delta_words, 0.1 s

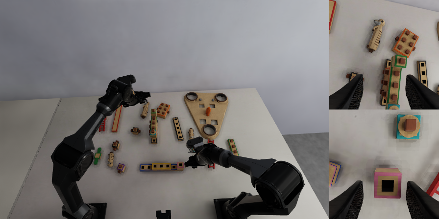R 142 832 322, -9 97 24, 94 0 34, 50. L -151 614 534, 9 85 51, 98 -18 12, 50. Camera 887, -2 79 62, 100 3 0

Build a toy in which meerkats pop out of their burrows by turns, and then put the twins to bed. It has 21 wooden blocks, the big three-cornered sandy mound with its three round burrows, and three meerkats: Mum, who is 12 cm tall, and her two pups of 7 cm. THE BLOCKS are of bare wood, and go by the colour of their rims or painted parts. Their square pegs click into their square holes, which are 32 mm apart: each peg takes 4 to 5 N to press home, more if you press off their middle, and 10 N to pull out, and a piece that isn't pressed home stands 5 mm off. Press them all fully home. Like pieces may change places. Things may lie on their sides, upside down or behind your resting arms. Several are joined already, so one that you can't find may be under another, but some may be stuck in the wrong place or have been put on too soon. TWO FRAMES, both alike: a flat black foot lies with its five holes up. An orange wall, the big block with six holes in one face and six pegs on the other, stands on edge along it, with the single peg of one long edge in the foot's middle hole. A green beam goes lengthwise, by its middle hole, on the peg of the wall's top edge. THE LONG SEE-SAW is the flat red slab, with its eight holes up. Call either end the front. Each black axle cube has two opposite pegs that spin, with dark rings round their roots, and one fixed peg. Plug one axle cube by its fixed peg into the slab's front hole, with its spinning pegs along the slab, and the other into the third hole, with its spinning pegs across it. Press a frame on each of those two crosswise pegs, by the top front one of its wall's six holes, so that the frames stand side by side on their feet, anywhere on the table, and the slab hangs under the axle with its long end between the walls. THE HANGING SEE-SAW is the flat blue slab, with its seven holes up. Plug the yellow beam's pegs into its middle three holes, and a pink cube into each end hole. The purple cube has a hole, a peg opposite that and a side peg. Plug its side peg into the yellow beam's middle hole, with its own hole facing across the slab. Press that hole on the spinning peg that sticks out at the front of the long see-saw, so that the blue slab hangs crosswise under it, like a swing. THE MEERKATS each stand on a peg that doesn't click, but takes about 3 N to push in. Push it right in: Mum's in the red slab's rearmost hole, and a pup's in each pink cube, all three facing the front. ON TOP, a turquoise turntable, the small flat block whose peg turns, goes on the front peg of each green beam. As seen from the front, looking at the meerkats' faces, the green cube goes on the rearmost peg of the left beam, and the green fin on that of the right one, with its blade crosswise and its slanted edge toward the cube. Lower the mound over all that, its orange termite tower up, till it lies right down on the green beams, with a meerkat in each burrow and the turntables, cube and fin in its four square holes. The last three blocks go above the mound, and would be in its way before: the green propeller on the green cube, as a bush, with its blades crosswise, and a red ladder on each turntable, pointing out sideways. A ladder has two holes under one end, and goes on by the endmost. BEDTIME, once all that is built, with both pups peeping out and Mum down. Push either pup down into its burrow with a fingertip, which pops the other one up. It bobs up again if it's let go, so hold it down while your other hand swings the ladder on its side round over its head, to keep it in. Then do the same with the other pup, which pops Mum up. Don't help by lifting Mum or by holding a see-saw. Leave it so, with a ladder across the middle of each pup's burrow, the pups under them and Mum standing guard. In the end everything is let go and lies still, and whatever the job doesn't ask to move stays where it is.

R down 7 away 3 cw 1 close 1 L right 0 close 1
